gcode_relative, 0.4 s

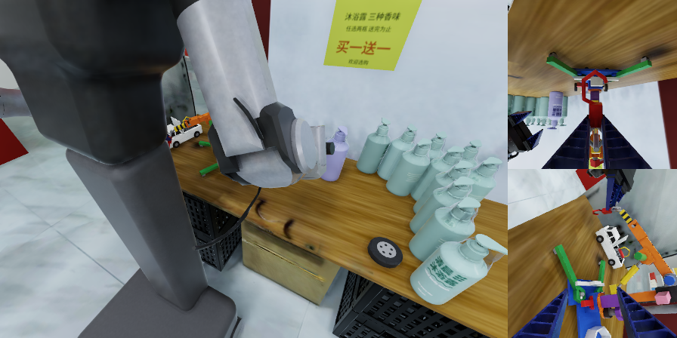R 239 -116 156, 8 93 -36, 51 27 81, 59. L 215 156 141, 55 -56 -62, 71 70 0, 14. Camera -279 -440 585, 69 33 -64, 44 -90 1

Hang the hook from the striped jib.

T1 G91 G1 X0.0 Y0.0 Z0.0 A0.0 B0.0 C0.0 S59.9
T2 G91 G1 X12.6 Y11.6 Z-2.7 A-1.6 B-0.8 C-0.3 S0.0
